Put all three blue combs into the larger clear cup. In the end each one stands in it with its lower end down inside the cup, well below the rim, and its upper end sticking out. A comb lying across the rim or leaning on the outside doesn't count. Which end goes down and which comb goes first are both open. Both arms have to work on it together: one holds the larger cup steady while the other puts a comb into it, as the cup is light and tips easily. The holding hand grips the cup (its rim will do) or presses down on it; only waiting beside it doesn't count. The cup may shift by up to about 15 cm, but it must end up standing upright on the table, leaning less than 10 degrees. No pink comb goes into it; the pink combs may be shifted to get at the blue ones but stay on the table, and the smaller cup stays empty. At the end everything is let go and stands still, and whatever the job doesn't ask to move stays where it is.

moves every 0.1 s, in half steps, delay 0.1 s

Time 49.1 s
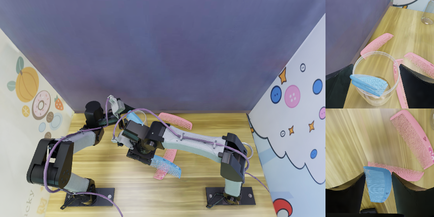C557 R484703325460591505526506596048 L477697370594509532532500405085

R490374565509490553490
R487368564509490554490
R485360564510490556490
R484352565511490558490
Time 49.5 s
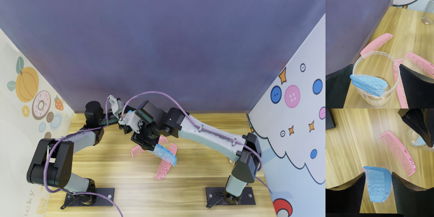C557 R484689335440580506521509597048 L477697370594509532532500405085

R482346566513490562490
R485348564514488561490
R488352561515486559490
R489360563515484559490
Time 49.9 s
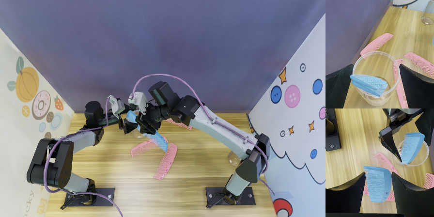C557 R481672347420559508517509598048 L477697370594509532532500405085

R489366563517484558490
R491380567517482556490
R491394567515480552490
R489418558511480543490
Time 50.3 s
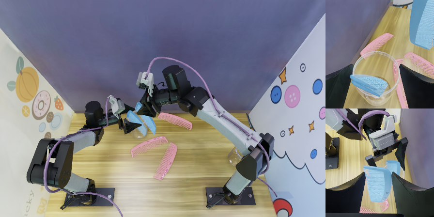C557 R479655360405531508509500600048 L477697370594509532532500405085

R489448546502482532490
R488468535498484520490
R491470532498488516490
R496466528500494515490
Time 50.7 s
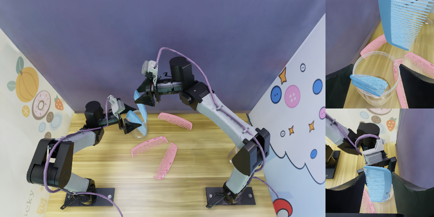C557 R477651365402519502502499600048 L477697370594509532532500405085

R491458530502494514490
R486454534502496514490
R490464532501498513490
R498476527499500507490
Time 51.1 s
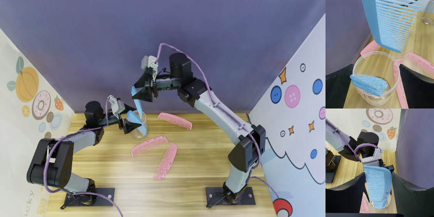C557 R474646367401512498498497600048 L477697370594509532532500405085

R505480522
R505480522
R505482522
R505484524
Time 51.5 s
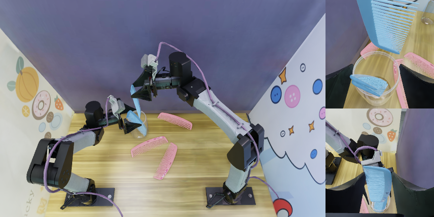C557 R474645368401511497497497600048 L477697370594509532532500405085

R506490519
R502494510
hold
hold
